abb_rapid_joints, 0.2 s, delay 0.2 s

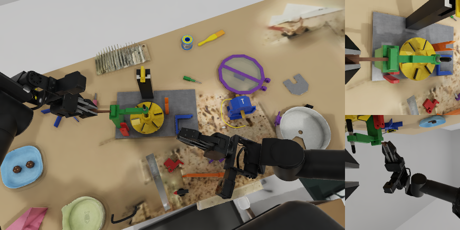R joints -4 -59 58 -118 52 6 -37, 323 -62 195, 63 75 20, -7 -21 98, 20. L joints -75 36 -90 -56 22 -7 -74, 525 169 133, -17 -47 -87, -94 34 1, 14. Camera 167 39 822, 33 -14 -93, -38 -92 0
T_ROB_R: MoveAbsJ [-4.1,-58.8,58.2,-117.9,52.4,5.8,-37.1], vmax, fine, tool0;
T_ROB_R: g_MoveTo 19.9;
T_ROB_L: MoveAbsJ [-75.5,35.8,-90.2,-56.5,22.1,-6.6,-74.1], vmax, fine, tool0;
T_ROB_L: g_MoveTo 13.9;

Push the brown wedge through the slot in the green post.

T_ROB_R: g_MoveTo 21.0;
T_ROB_L: MoveAbsJ [-75.4,35.8,-90.2,-56.8,22.2,-6.5,-74.1], vmax, fine, tool0;
T_ROB_L: g_MoveTo 0.0;
